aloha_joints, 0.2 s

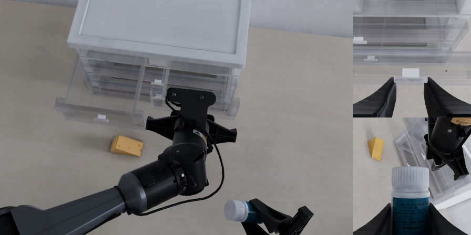R joints 9 55 -4 -47 -38 -17, 209 -132 179, 69 67 -29, 62 -33 72, 31. L joints -56 113 -85 46 49 -76, 385 -6 167, 68 1 -74, 0 -100 -2, 28. Camera 99 -13 882, 36 5 -93, 14 -99 0
[-0.977, 1.964, -1.486, 0.798, 0.856, -1.332, 0.28, 0.157, 0.963, -0.071, -0.813, -0.668, -0.293, 0.32]

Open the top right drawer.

[-1.035, 1.927, -1.439, 0.818, 0.901, -1.404, 0.15, 0.157, 0.963, -0.071, -0.813, -0.668, -0.293, 0.20]
